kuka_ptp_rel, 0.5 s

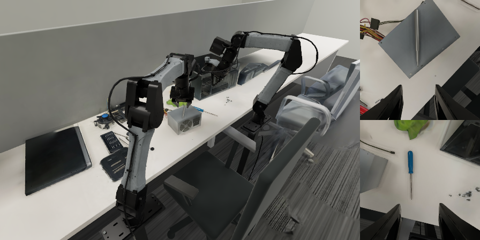R joints 28 74 74 -72 4 12, 239 -283 201, 31 9 -95, 27 -96 -1, 49. L joints -65 119 120 -74 -5 -16, 210 -14 182, 21 -24 -95, -75 -66 0, 42. Camera -318 469 647, 59 -52 -61, -66 -75 0

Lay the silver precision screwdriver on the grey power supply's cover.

R: GRIP(49.9)
L: PTP_REL {A1 -0.17, A2 -0.04, A3 -0.14, A4 0.04, A5 -0.02, A6 -0.16}
L: GRIP(42.3)
